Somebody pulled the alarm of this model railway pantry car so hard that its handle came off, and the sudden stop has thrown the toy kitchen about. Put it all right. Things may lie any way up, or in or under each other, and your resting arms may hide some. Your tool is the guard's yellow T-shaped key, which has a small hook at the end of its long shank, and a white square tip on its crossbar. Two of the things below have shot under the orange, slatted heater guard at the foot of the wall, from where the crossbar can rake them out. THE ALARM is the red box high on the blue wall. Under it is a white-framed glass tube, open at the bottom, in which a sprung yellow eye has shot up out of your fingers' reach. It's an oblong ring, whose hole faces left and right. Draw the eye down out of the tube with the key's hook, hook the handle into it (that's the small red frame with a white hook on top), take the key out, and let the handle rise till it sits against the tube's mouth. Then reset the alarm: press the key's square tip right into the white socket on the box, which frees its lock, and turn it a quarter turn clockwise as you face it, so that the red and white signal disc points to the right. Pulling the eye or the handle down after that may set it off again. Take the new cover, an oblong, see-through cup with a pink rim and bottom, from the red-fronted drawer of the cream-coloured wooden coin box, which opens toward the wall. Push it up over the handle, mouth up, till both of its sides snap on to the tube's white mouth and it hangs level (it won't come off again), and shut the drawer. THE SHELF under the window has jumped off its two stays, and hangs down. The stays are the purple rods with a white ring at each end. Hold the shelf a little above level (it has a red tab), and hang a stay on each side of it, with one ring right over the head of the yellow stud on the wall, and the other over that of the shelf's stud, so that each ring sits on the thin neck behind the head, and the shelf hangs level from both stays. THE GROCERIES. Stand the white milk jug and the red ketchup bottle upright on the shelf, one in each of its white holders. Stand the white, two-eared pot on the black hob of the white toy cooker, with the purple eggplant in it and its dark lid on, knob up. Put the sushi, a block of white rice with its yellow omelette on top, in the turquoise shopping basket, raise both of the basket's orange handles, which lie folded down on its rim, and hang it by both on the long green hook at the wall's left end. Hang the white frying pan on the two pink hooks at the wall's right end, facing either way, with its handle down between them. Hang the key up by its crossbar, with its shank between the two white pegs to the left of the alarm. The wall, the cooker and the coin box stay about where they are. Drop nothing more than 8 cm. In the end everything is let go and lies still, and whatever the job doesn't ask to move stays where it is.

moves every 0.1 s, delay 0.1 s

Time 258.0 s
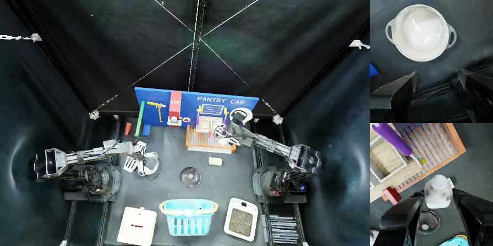C563 R566760361514595527583503445038 L454780335503600501458502409056

R487483515510499496490 L479522520498501505500
R486481517512499495490 L478523523498503505500
R485480517514498494490 L474526528498502505500
R488483513511499496490 L479523520497501505500
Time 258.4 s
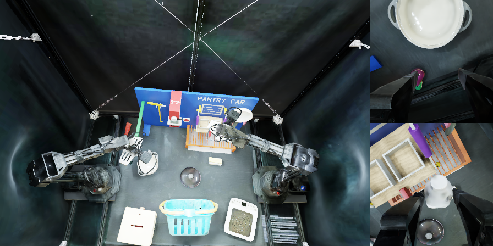C563 R562757365521590538585502448038 L448784345503600502455503411056

R489484514511499497490 L479524519497501504500
R489482516512499496490 L478525522496503504500
R488482517513498494490 L475527527496502504500
R490484513510498496490 L480524518496501504500
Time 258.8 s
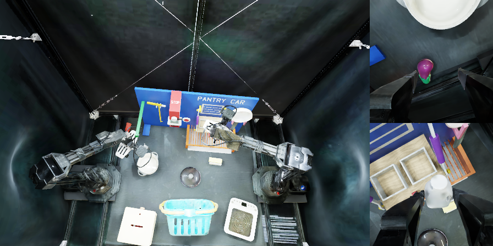C563 R559754369526583549587502450038 L441788355503600502452504412056

R491485513511498496490 L481524517496501504500
R492484516512498496490 L480526520496503504500
R491484516512498495490 L477527523495502504500
R493486513510498496490 L481524517495501504500
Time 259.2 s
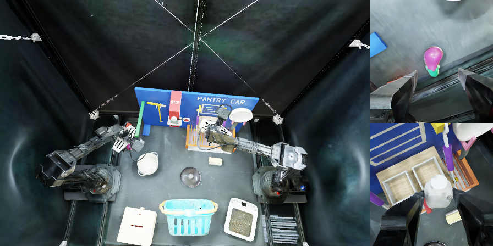C563 R556751373530575558588501453038 L435793363502600502449503414056

R493486516514498494490 L489517507496500503500
R493485520517497492490 L497512501497500502500
R495487516513497495490 L499510497496500502500
R501492513510498497490 L499510497496500502500
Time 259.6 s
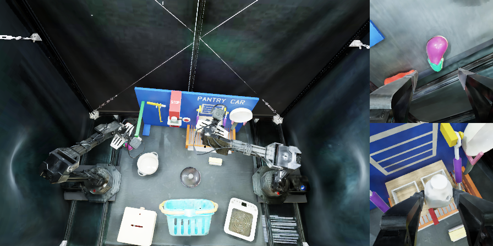C563 R555750377534563569590498457038 L433795366501600502449503414056

R505497511509499497490 L499510497496500502500
R507499510508499497490 L499510496496500502500
R506498508507499498490 L499507497497500501500
R505497507507499499490 L499504498
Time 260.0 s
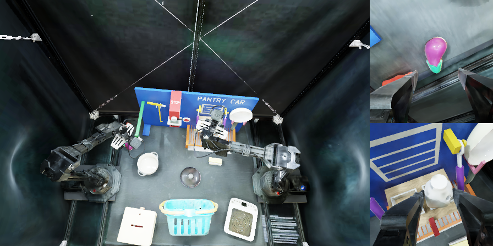C563 R556752380536557574591496458038 L433797365500600500449500414056

R505496507507499500490 L499503498
R506495507507499500490 L499502499
R505494507506499500490
R503491505505500501490
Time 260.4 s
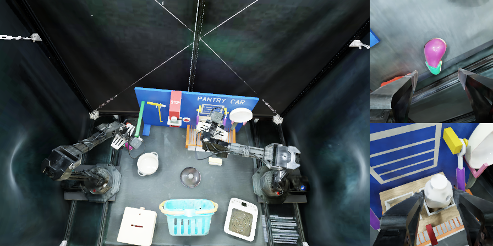C563 R558754381537552577591495460038 L433798365500600499449499414056

R502489504504500502490
R502488503503501503490
R502489503503501502490
R501489503503500503490
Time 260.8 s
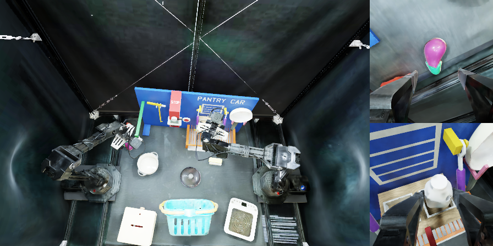C563 R558755381537551578591495460038 L433798365500600499449499414056

R501488503503500503490
R501490502502500502490
R501494502
R500496502
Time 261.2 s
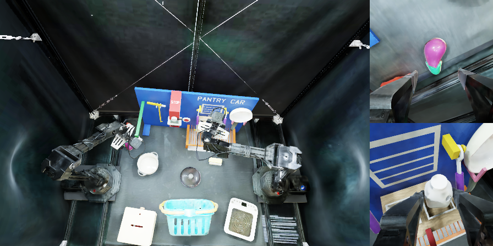C563 R558753382536550579592497460038 L433798365500600499449499414056

R500497501
R500498501
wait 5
R500507499500501501490
R500512499
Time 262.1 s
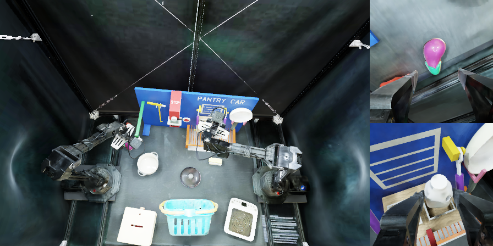C563 R558752382536550579591499460038 L433798365500600499449499414056

R500514499499502501490
R501516499
R501518498
R501520498498501498490
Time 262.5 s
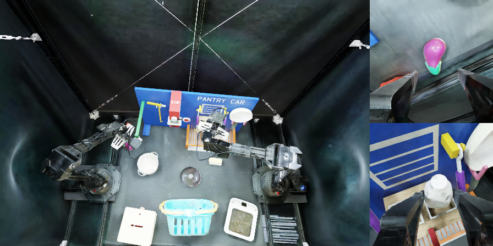C563 R558754382535551579591502458038 L433798365500600499449499414056

R501519499
R502519499
R501519499
R501518499498500497490
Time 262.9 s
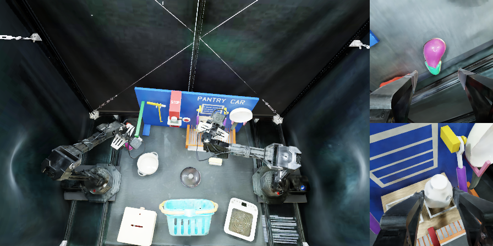C563 R558756382535551578591502458038 L433798365500600499449499414056

R501513499
R502512499499501498514
R502511499499501498510
R502511499499500498507
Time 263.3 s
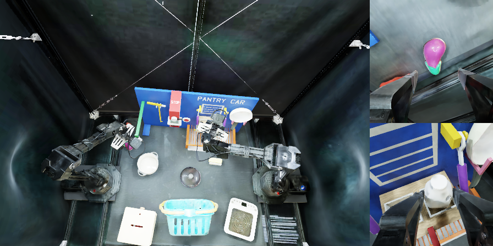C563 R558757382535551578591502458043 L433798365500600499449499414056

R501512499498500497500
R501509500
R501505500
R501502500
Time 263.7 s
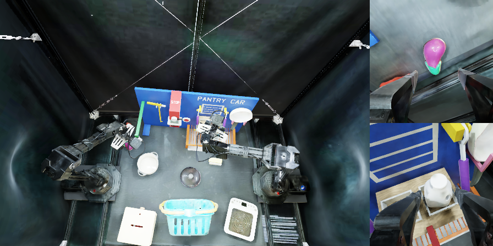C563 R558760381536552578591500458047 L433798365500600499449499414056

hold
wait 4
R496494492 L501511502504501505500
R493490485 L502521503506501509500
R490487482 L504525502506502509500
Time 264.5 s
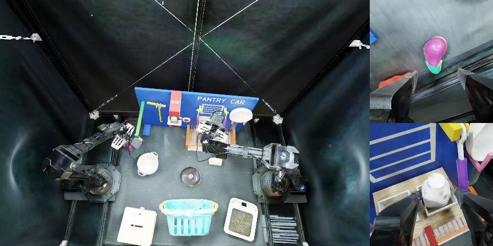C563 R559759380538551577590499456047 L432801366495600502450499413056

R488487482 L502520501504502506500
R489488484 L500516500502502503500
R491489487 L499512500
R491491488 L500510499
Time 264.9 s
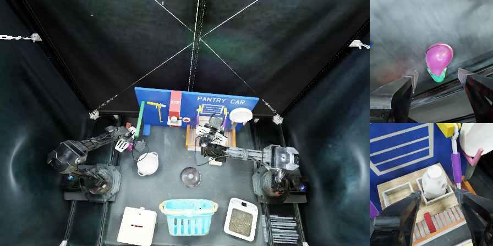C563 R557756376538551577590499456047 L433806367490599506449500414056

R492492490 L500508499
R492492490 L500508499501500501500
R492494493 L499506499
R494496495 L500506499
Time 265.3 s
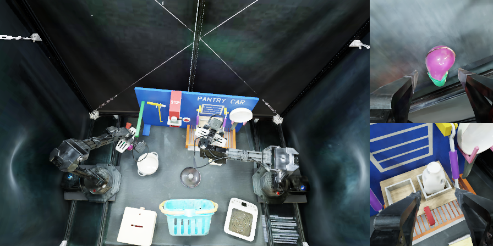C563 R555754373538551577590499456047 L433809367489599507449500414056

R495497497 L500507499
R495496497 L499507498
R495496497 L500505498
R495497497 L500502498
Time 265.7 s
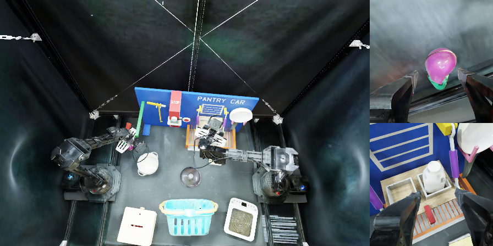C563 R555754373538551577590499456047 L433811367489599507449500414056

R496498498
R498499498
L500501499500501501460
L500501499499501501460
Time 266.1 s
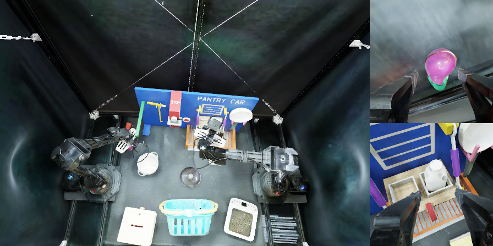C563 R554754372537552577590499457047 L433811367489599507449500414049

L500501499499501500460
L500500499500500500468
L500500500500500500469
L500500500500500500469
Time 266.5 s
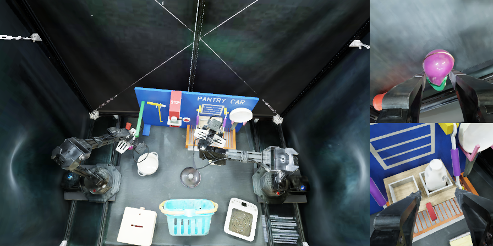C563 R554754372537552577590499457047 L433811367489599507449500414031

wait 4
L501479496
L502458491500498500490
L508451476501494499490
L514454463501491497490
L518460453501490497490
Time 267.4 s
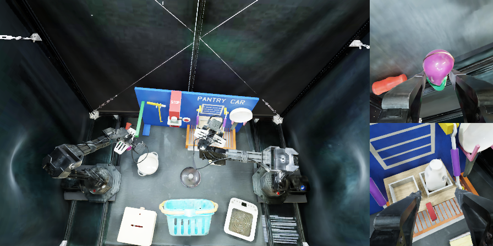C563 R554754372537552577590499457047 L433799360488599505454499411031

L517464450501489497490
L516470456501491498490
L514473462501492498490
L514475467501491498490
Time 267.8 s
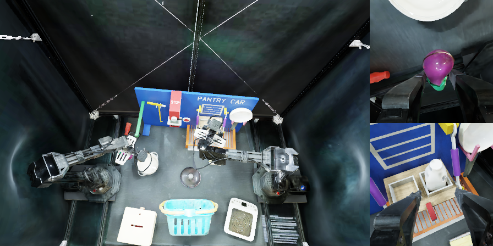C563 R554754372537552577590499457047 L438787342488599504467500406031

L511483480501495498490
L512483480500494497490
L514481476501491497490
L518477468501490497490
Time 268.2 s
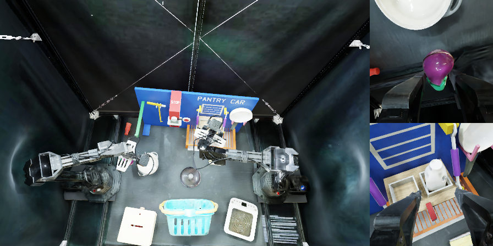C563 R554754372537552577590499457047 L440783334489599504476501403031

L514483478501495497490
L516485479500492497490
L520483477501486496490
L521484476501488497490
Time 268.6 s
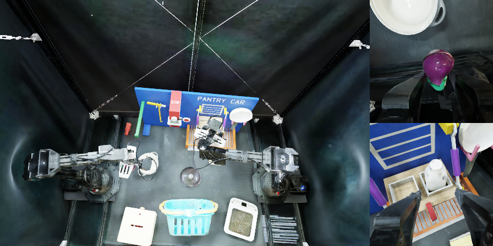C563 R554754372537552577590499457047 L444778325490599504488502401031

L524490482500487497490
L527496489500482496490
L531505502501479496490
L533512511501480495490
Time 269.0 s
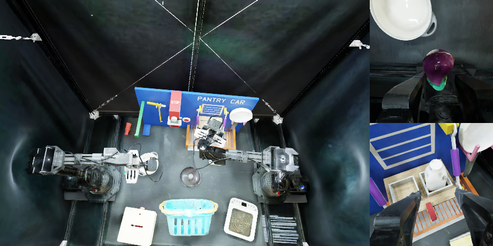C563 R554754372537552577590499457047 L451776319491600502508503400031

L530518521501481495490
L527520528501483496490
L523519528501485496490
L517511519501490497490
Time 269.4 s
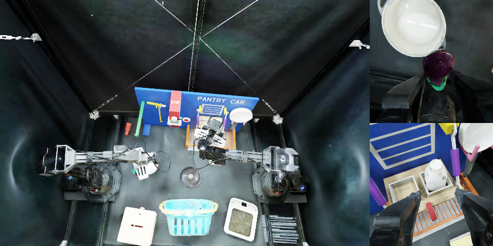C563 R554754372537552577590499457047 L460783325493600501530503405031

L515508517501492497490
L514508517501493497490
L513508518501493497490
L512506516501494497490
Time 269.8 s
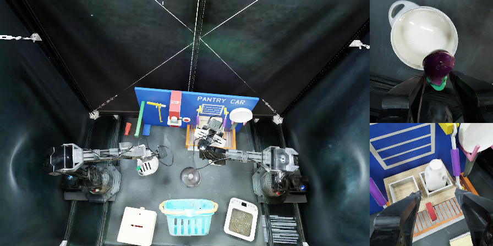C563 R554754372537552577590499457047 L463788330494600501539503408031

L511504514501495497490
L509503511501496498490
L509501511501496498490
L509501510501497497490
